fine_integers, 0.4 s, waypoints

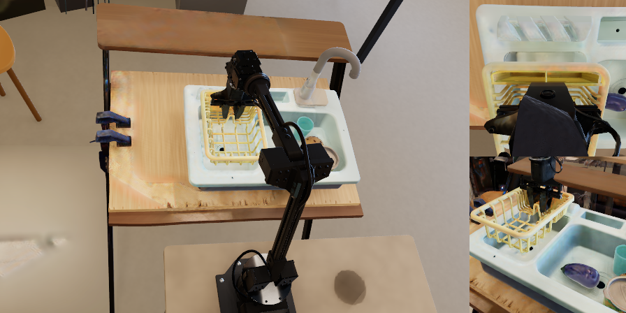R 359 18 99, -4 -1 -100, -5 -100 1, 19. Camera -186 263 881, 47 -25 -85, -17 -97 19
35940,1842,9941,31306,-835,-609,1867

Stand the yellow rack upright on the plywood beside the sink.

30901,16630,12465,31240,-804,-3208,0
